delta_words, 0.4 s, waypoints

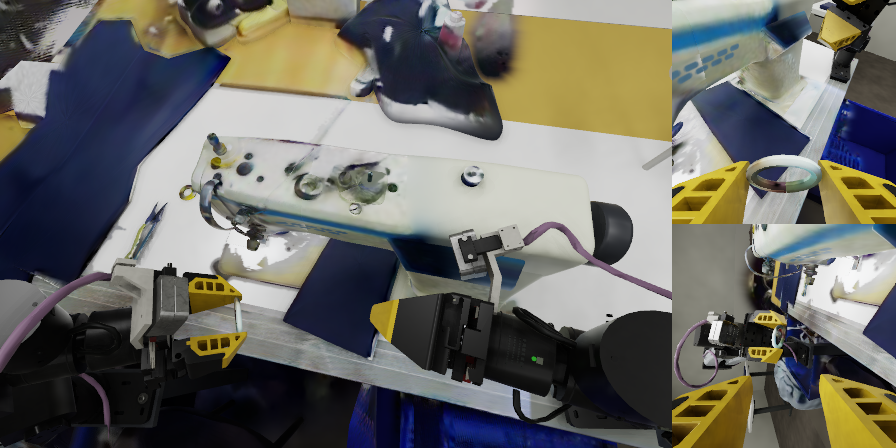R 40 324 38, -91 30 30, 34 93 10, 45. L -134 372 44, 90 37 21, 30 -18 -94, 44. Camera 563, -4 92 39, 100 4 0

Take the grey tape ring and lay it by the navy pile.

R right 40 up 10 away 20 tipaway 7 ccw 15 tipright 21 open 1 L left 120 down 70 away 30 tipnear 15 ccw 23 tipleft 25 close 10
